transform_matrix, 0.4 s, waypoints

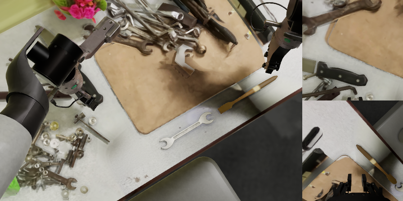R 320 -357 90, 0 0 -100, -71 70 0, 22. L 474 77 54, -1 0 -100, -90 -43 1, 17. Camera 188 49 941, 21 -13 -97, -51 -86 0
right matrix: -0.701 -0.713 0.004 0.320 -0.713 0.701 0.002 -0.357 -0.004 -0.001 -1.000 0.090; gripper: 0.022
left matrix: 0.433 -0.901 -0.009 0.474 -0.901 -0.433 -0.001 0.077 -0.003 0.008 -1.000 0.054; gripper: 0.017

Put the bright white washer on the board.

right matrix: -0.700 -0.714 0.004 0.320 -0.714 0.700 0.003 -0.357 -0.005 0.000 -1.000 0.090
left matrix: 0.349 -0.937 -0.003 0.468 -0.937 -0.349 0.004 -0.021 -0.005 0.002 -1.000 0.055; gripper: 0.004
